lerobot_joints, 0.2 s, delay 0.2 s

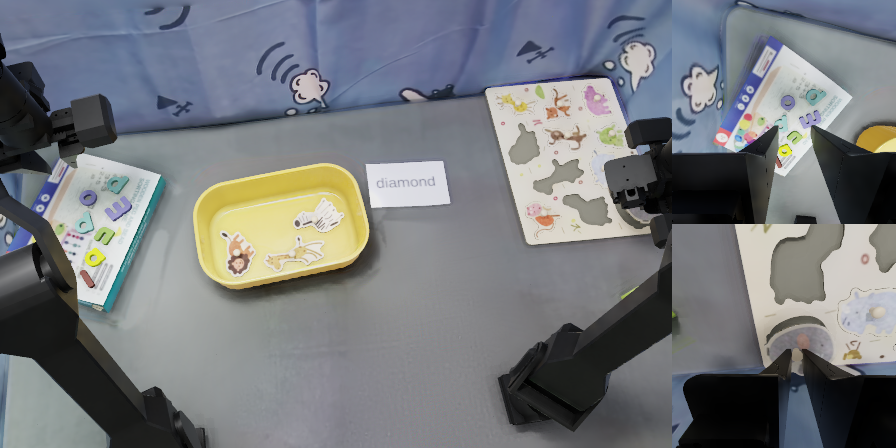R joints -42 106 68 -48 7 -125, 238 -478 40, -2 -15 -99, 99 -13 0, 8. L joints 16 117 108 -80 0 7, 377 335 140, 1 1 -100, 14 -99 0, 30. Camera -22 42 784, 37 -7 -93, -16 -99 1
{"right_j1.pos": -42.2, "right_j2.pos": 105.8, "right_j3.pos": 68.1, "right_j4.pos": -47.6, "right_j5.pos": 7.1, "right_j6.pos": -125.2, "right_grip.pos": 9, "left_j1.pos": 15.7, "left_j2.pos": 116.7, "left_j3.pos": 107.6, "left_j4.pos": -80.3, "left_j5.pos": -0.1, "left_j6.pos": 7.2, "left_grip.pos": 34}

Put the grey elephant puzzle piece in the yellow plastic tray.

{"right_j1.pos": -42.2, "right_j2.pos": 104.3, "right_j3.pos": 70.9, "right_j4.pos": -51.9, "right_j5.pos": 7.2, "right_j6.pos": -125.2, "right_grip.pos": 3, "left_j1.pos": 15.7, "left_j2.pos": 116.7, "left_j3.pos": 107.6, "left_j4.pos": -80.3, "left_j5.pos": -0.1, "left_j6.pos": 7.2, "left_grip.pos": 35}
